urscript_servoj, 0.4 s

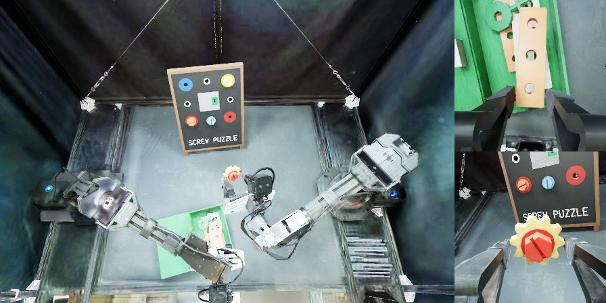R joints 30 11 12 -73 90 133, -12 -41 248, 87 41 -27, 32 -90 -31, 53. L joints -29 41 -34 12 92 56, -201 8 87, 26 3 -97, 7 -100 -2, 30. Camera -286 -20 962, 44 -1 -90, -1 -100 0
servoj([0.5296, 0.1849, 0.2096, -1.2821, 1.5646, 2.3172]) # right
rq_move(26) # right
servoj([-0.5095, 0.7144, -0.5874, 0.2013, 1.6023, 0.9698]) # left
rq_move(126) # left

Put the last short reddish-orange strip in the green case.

servoj([0.5298, 0.2169, 0.2111, -1.2791, 1.5729, 2.3163]) # right
rq_move(204) # right
servoj([-0.5311, 0.7207, -0.5617, 0.2402, 1.5812, 0.9578]) # left
rq_move(255) # left
